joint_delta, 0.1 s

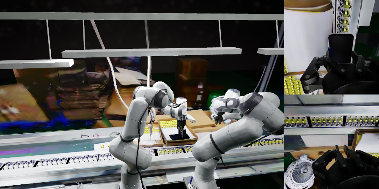R joints 29 -37 -71 -144 -37 136 -16, 380 -529 364, 26 0 -97, 0 100 0, 24. L joints -39 22 -9 -114 -6 132 -134, 378 -218 251, -14 -4 -99, -99 0 14, 78. Camera -672 244 1124, 91 -11 -40, -12 -99 0

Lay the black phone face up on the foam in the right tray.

R500500500500500500500499 L503507500528515470491460
